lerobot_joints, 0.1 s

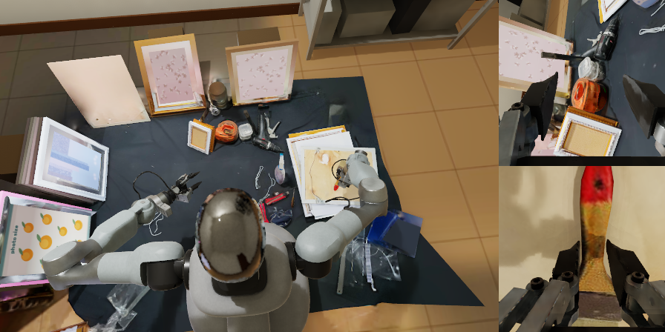R joints -11 40 -69 37 -57 42 -7, 393 -563 64, 1 1 -100, 49 87 1, 22. L joints 48 -13 31 -101 17 -24 -16, 390 191 332, 57 -73 -37, -57 -3 -82, 55. Camera -5 -39 1605, 32 -1 -95, -8 -100 -2
{"right_j1.pos": -11.1, "right_j2.pos": 39.7, "right_j3.pos": -69.2, "right_j4.pos": 37.1, "right_j5.pos": -57.4, "right_j6.pos": 41.8, "right_j7.pos": -7.4, "right_grip.pos": 24, "left_j1.pos": 48.5, "left_j2.pos": -13.4, "left_j3.pos": 31.4, "left_j4.pos": -101.4, "left_j5.pos": 17.0, "left_j6.pos": -23.7, "left_j7.pos": -15.5, "left_grip.pos": 60}

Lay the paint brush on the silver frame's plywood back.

{"right_j1.pos": -11.1, "right_j2.pos": 39.7, "right_j3.pos": -69.6, "right_j4.pos": 37.1, "right_j5.pos": -57.2, "right_j6.pos": 41.8, "right_j7.pos": -7.4, "right_grip.pos": 0, "left_j1.pos": 48.5, "left_j2.pos": -13.4, "left_j3.pos": 31.4, "left_j4.pos": -101.4, "left_j5.pos": 17.0, "left_j6.pos": -23.7, "left_j7.pos": -15.5, "left_grip.pos": 60}
